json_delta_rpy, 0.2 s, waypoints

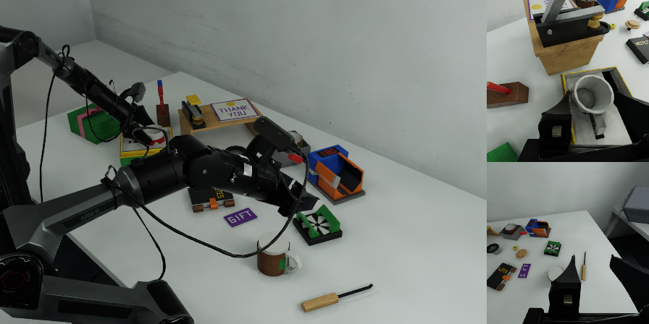R 244 -359 265, 80 -20 -56, -24 -97 1, 62. L 389 285 66, 49 -50 -71, -71 -71 1, 76. Camera -274 -748 738, 60 59 -54, 70 -71 -1

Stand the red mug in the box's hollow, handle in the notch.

{"right": {"position": {"x": -0.1, "y": 0.1, "z": 0.3}, "rotation": {"roll": 0.0, "pitch": -0.1, "yaw": 0.0}, "grip": 0.63}, "left": {"position": {"x": -2.8, "y": 3.3, "z": 8.9}, "rotation": {"roll": -0.2, "pitch": -0.4, "yaw": 0.1}, "grip": 0.77}}
